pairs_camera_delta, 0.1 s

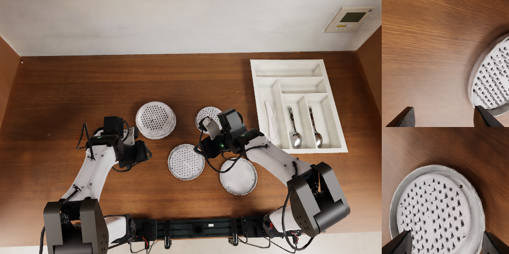R 37 72 876, -64 19 74, 65 -39 66, 49. L -166 109 864, 39 23 89, 88 -39 -29, 42. Camera 931, 2 -36 -93

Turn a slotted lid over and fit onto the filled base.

R: position x=-10 y=+5 z=-21 rotation rx=+25.6 ry=-6.6 rz=-15.8 | L: position x=-70 y=-34 z=-19 rotation rx=+4.4 ry=-8.2 rz=+9.1 grip=-1
